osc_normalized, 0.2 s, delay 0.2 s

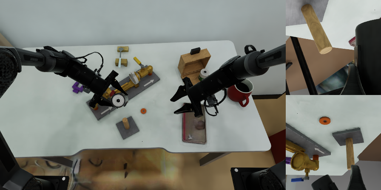R 261 -108 151, -9 66 -74, -99 -15 0, 45. L 290 95 165, -20 -68 -71, 67 -62 41, 50. Camera -10 0 728, 48 2 -87, -3 -100 -3

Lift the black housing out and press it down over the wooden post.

[0.000, 0.000, 0.000, 0.000, 0.000, 0.000, 0.09, -0.105, -0.007, -0.001, -0.068, 0.277, 0.255, 0.81]
